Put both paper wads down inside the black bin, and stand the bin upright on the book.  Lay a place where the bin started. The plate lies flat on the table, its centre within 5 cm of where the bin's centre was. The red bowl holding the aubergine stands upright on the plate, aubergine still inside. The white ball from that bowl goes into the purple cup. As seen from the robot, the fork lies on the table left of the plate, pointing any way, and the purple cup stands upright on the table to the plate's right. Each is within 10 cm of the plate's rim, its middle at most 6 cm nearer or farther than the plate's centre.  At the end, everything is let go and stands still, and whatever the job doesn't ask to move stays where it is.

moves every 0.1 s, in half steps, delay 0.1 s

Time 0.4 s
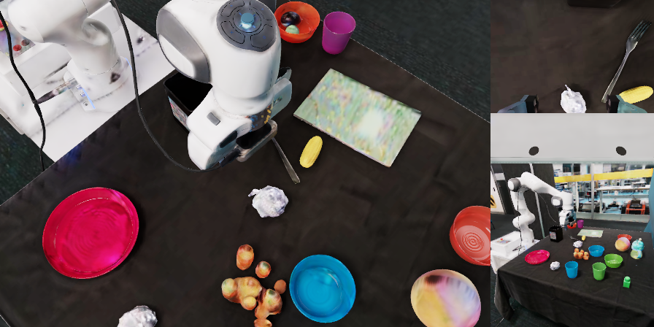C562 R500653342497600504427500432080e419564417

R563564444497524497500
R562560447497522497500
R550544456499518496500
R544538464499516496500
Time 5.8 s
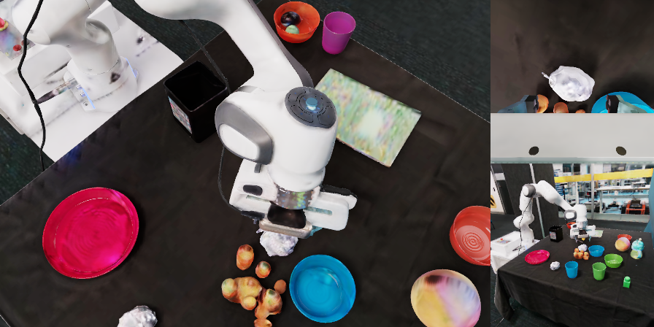C562 R519674311495597477402500521080e445577400

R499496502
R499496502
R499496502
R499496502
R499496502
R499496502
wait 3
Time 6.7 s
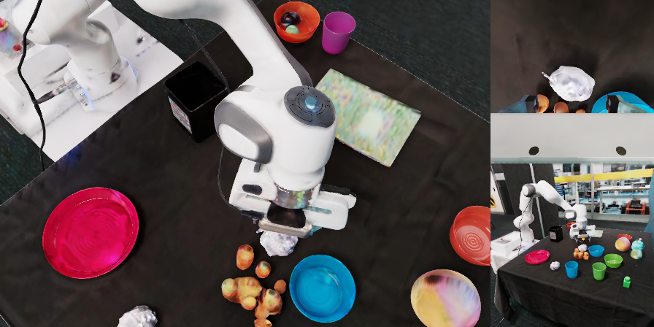C562 R519674311495597476402500521080e444577400

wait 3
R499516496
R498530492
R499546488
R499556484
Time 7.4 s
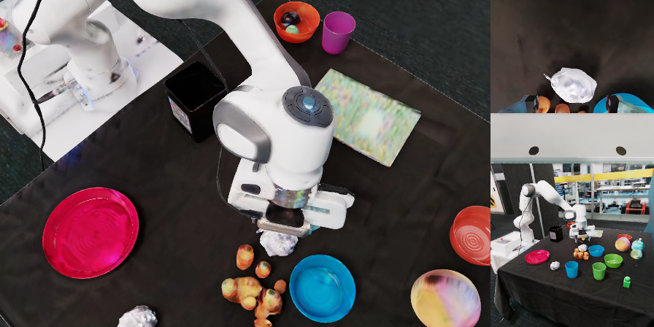C562 R518675312495597477402500521080e444577400

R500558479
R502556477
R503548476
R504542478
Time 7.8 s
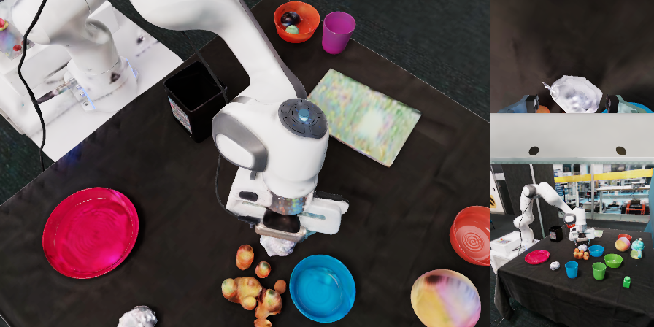C562 R517681311495597477402500521080e446578398

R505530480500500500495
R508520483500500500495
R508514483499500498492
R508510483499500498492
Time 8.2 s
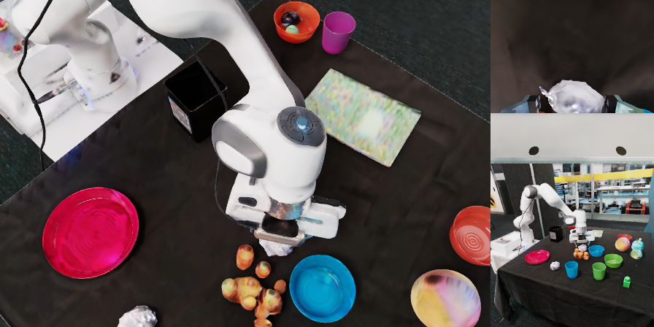C562 R517684310494597477402499521075e447580397

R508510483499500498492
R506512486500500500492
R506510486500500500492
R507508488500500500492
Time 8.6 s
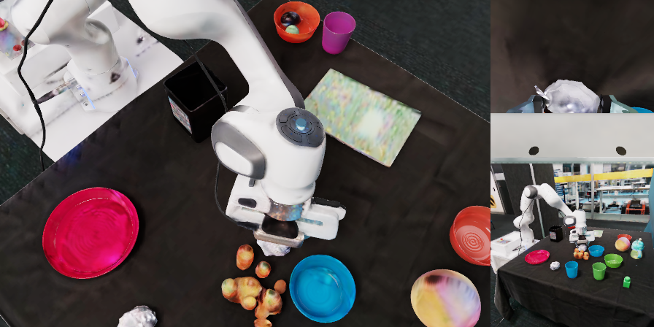C562 R517685310495597476402500521063e448580397

R508506491502500499492
R505502496502500499492
R504502499502500499492
R501502502502500499495
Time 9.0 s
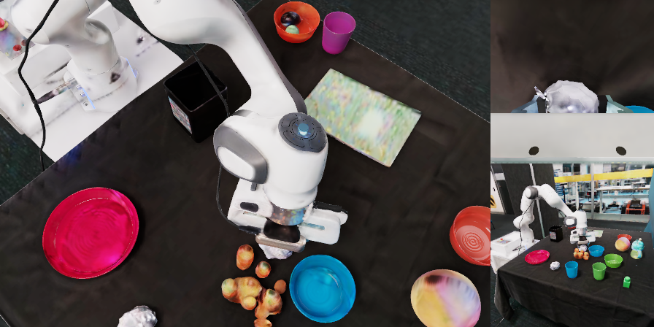C562 R518686308495597476402500521056e449581396

R499502504502500499495
R499490504502498499506
R499476504
R499452504
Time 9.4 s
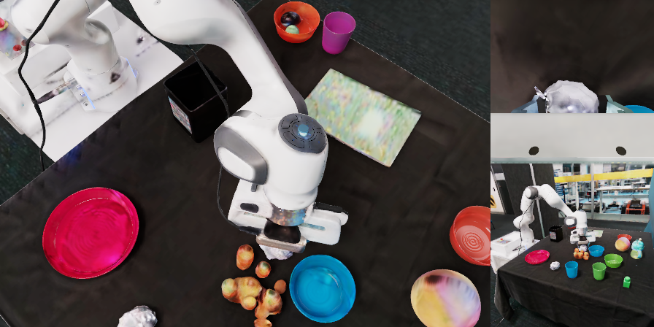C562 R518685308495597476402500521056e449581396

R497426505
R494408508
R491394511
R489406514
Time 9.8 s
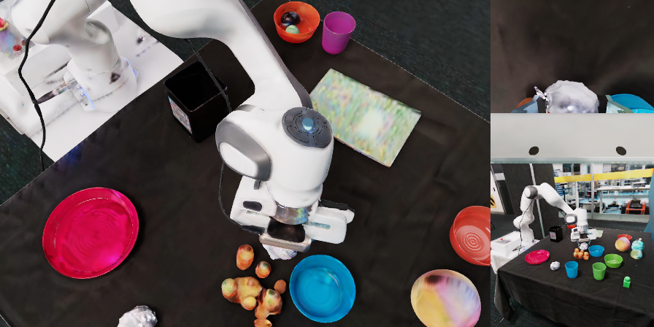C562 R519679306496597476402501520056e447580397

R488420516
R488448516
R489468518
R490482515
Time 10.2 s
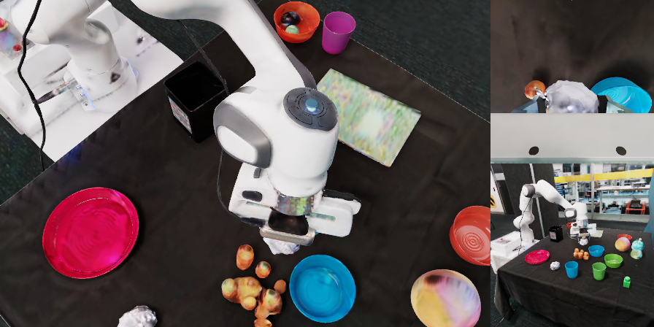C562 R519669306496597475402501520056e444577399

R490486515
R490486515
R490486515
R492486515
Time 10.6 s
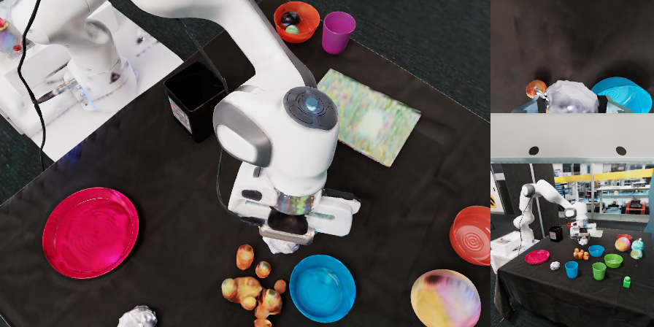C562 R519669306496597476402501520056e444577399

R493486512
R495492510
R494498508
R495502506
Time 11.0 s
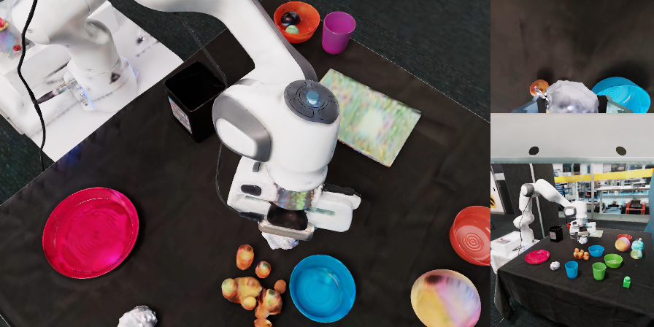C562 R518667308495597477402500520056e443576400

R496504501
hold
hold
R503500495
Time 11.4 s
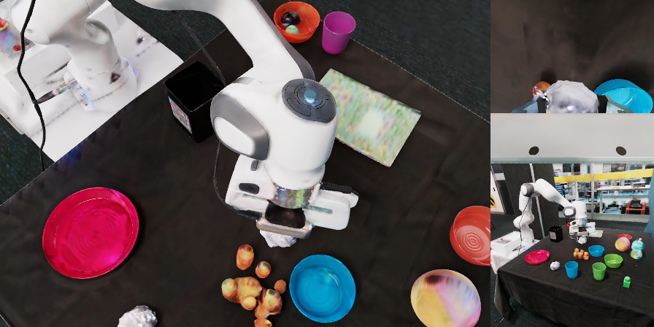C562 R518667309495597477402500520056e442575400

R503500495
R503500495
R503500495
R503500495
R503500495
R503500495
R498486501
R496474507
R483460528502498501500
R472452548505498503500
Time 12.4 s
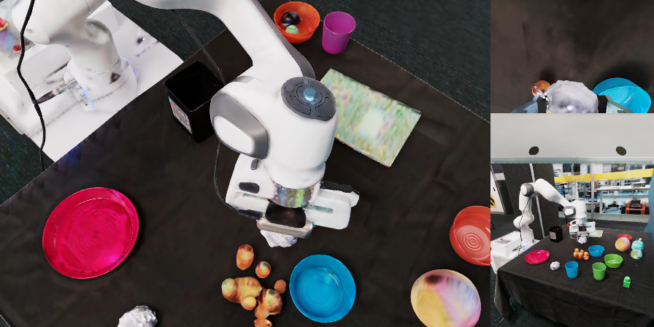C562 R518666309496597477402501520056e441575401

R458454571507496502500
R447460584509496504500
R439468593509496504500
R437474598509496504500
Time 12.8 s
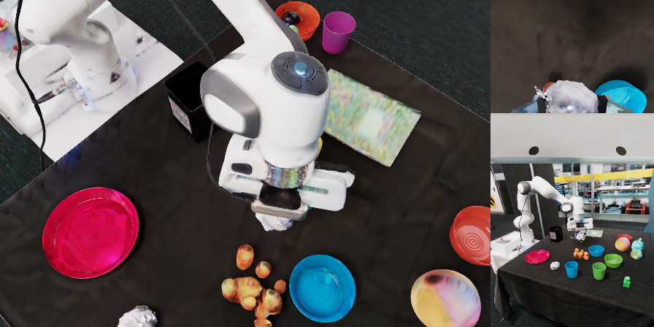C562 R515659315497598479402501519056e435571405

R437478598509494504500
R435480598507494502500
R435480598507494502500
R434478596507494502500
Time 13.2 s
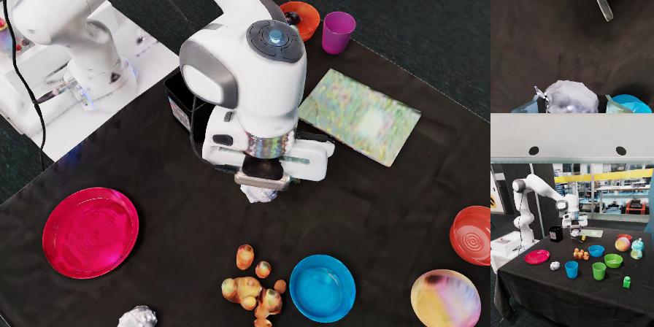C562 R508656327498599483401501517056e426566412

R436478596507496504500
R436478596507496504500
R438478595507496502500
R437478593507496502500
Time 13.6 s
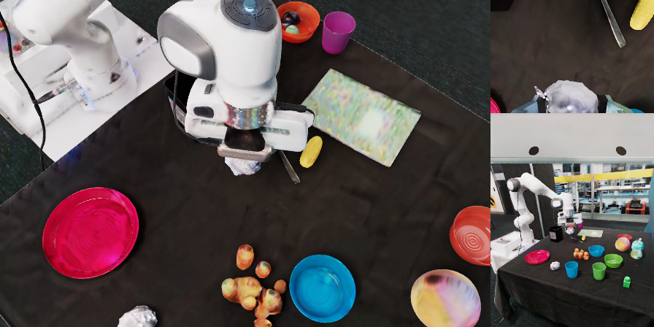C562 R501654339498599487401500514056e415563419

R437478593507496502500
R437478593507496502500
R440478594506496500500
R440478594508496500500
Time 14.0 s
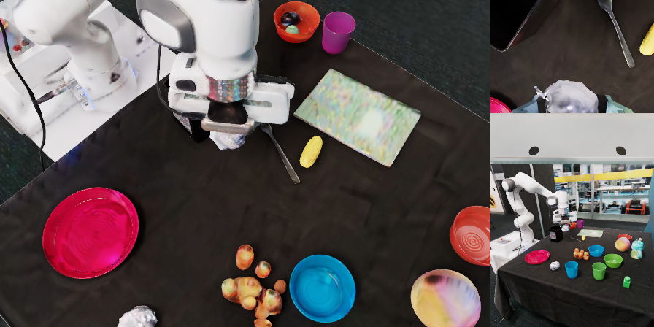C562 R493651351498599490401500511056e404562426

R440478594508498500500
R442478596508498500500
R444480595508500500500
R447482590508500498500
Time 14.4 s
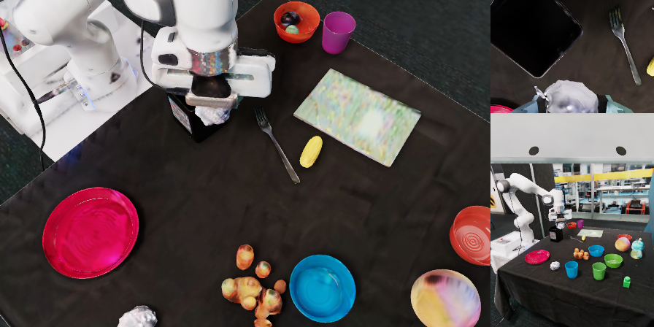C562 R486648363498600493400499508056e392564433

R456486571506502498500
R462492563506502498500
R468496555506502498500
R473500550506502500500
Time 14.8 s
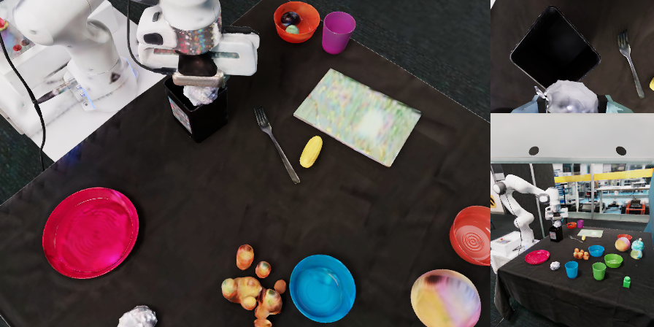C562 R481647372500600495400500506056e383567438

R475500545506502500500
R478500540506504500500
R484498532504504501500
R487502527504504501500
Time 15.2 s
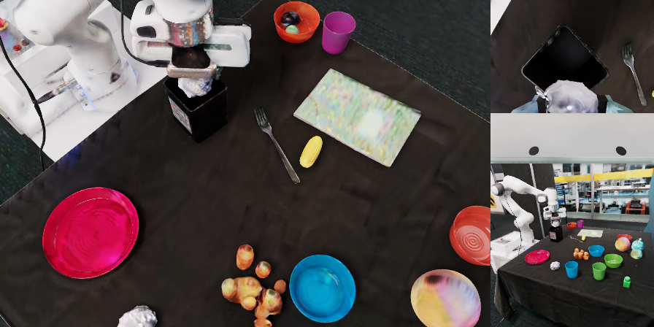C562 R478647377500600497400501505056e378569440

R490506524506502500500
R490510524507502502500
R490512522507502502500
R493510519506502500500
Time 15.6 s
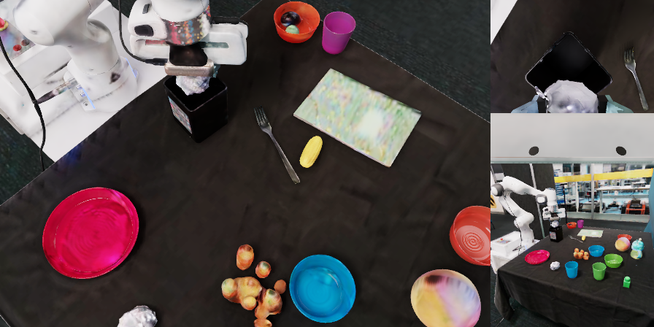C562 R476648379500600498400501505056e376570441

R494504514
R497500511
R498498509
R498498509
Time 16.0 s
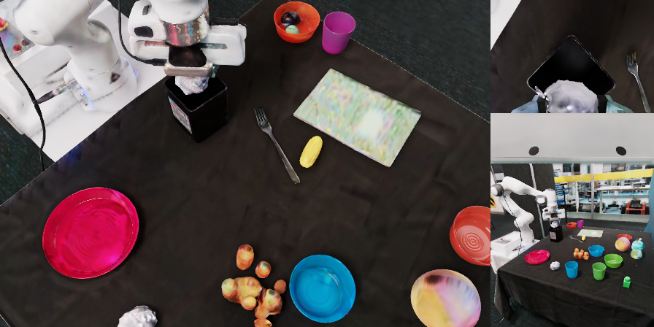C562 R476649380500600499400500505056e376570441

R498498509
R498498507
R497498505
R497498503
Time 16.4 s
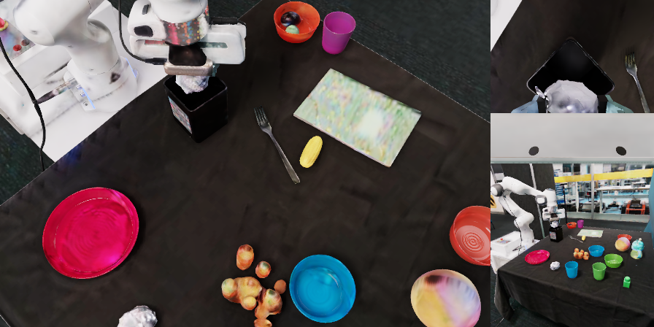C562 R476649380501600500400501506056e375570442

hold
hold
hold
hold
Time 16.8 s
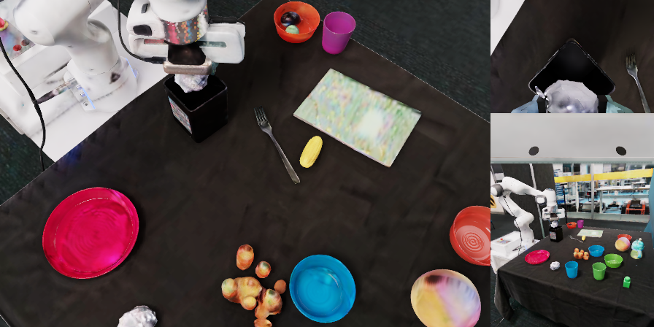C562 R476649381501600500400501506056e375570442

hold
R502512499
R502524499500502500500
R502538499
R505550496
R508556493
R510560491
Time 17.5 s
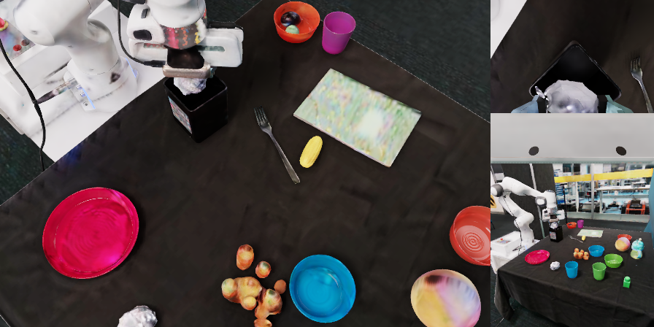C562 R475653382500600501400500506056e375570441

R510546491
R510542491
R509538489
R509536489
